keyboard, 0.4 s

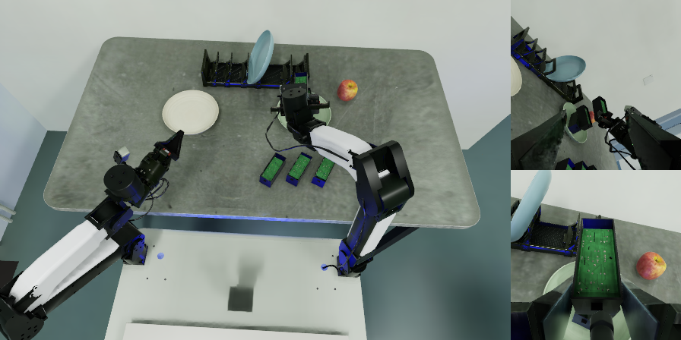R 155 752 650, 17 43 89, 97 -23 -7, 40. L -185 667 438, 45 0 89, 44 -87 -22, 59. Camera 920, 2 89 46, 100 -2 0

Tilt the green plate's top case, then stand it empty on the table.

R> a29 r16 s29 i6 q12 l10 x40
